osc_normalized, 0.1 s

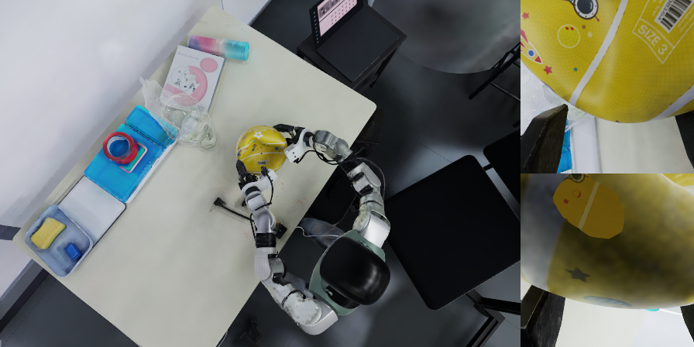R 388 -284 125, 85 17 -49, 51 -9 86, 63. L 416 -113 122, 73 -49 -48, -51 8 -85, 64. Camera 194 104 1284, 14 -20 -97, -82 -58 0

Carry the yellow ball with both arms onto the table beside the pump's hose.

[0.001, 0.000, -0.003, 0.000, 0.000, 0.000, -0.55, 0.000, 0.000, 0.000, 0.000, 0.000, 0.000, -0.56]
